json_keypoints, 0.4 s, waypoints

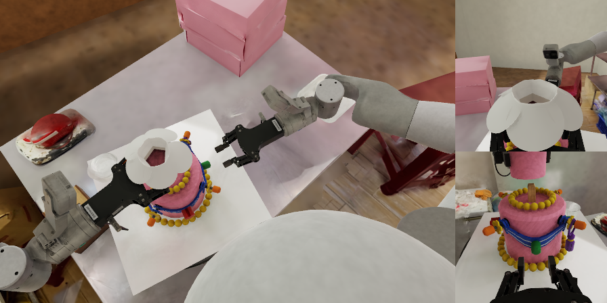R 354 -89 275, 2 98 -19, 100 -2 0, 33. L 349 55 386, 28 -96 -6, -96 -28 0, 60. Camera 108 37 897, 37 -19 -91, -47 -89 0
{"right": {"points": [351.6, -206.5, 297.5, 328.1, -88.0, 275.3, 380.8, -89.2, 275.4]}, "left": {"points": [315.8, 170.1, 392.9, 310.7, 43.9, 385.8, 387.8, 66.3, 385.6]}}

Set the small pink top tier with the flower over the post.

{"right": {"points": [351.6, -206.7, 297.7, 327.5, -88.1, 275.4, 381.7, -89.5, 275.5]}, "left": {"points": [320.9, 159.7, 390.7, 323.3, 35.6, 384.5, 385.6, 53.7, 384.4]}}
